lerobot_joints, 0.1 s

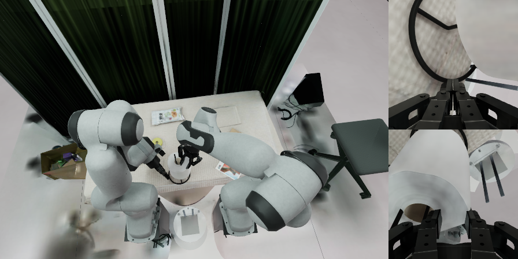R joints 17 -27 21 -163 48 119 -6, 181 13 198, -39 35 -85, -59 -81 -7, 27. L joints -4 11 -4 -165 -53 135 51, 178 127 25, -45 -52 -73, -61 -41 68, 1. Camera -199 -13 1188, 50 -3 -86, -6 -100 0
{"right_j1.pos": 17.0, "right_j2.pos": -27.4, "right_j3.pos": 21.1, "right_j4.pos": -163.4, "right_j5.pos": 47.6, "right_j6.pos": 118.7, "right_j7.pos": -5.6, "right_grip.pos": 32, "left_j1.pos": -4.2, "left_j2.pos": 10.9, "left_j3.pos": -3.7, "left_j4.pos": -165.4, "left_j5.pos": -53.0, "left_j6.pos": 134.8, "left_j7.pos": 50.6, "left_grip.pos": 2}

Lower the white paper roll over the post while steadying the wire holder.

{"right_j1.pos": 17.4, "right_j2.pos": -20.9, "right_j3.pos": 22.0, "right_j4.pos": -163.4, "right_j5.pos": 49.2, "right_j6.pos": 123.7, "right_j7.pos": -10.1, "right_grip.pos": 0, "left_j1.pos": -4.3, "left_j2.pos": 12.4, "left_j3.pos": -3.7, "left_j4.pos": -164.8, "left_j5.pos": -53.3, "left_j6.pos": 135.6, "left_j7.pos": 50.8, "left_grip.pos": 0}
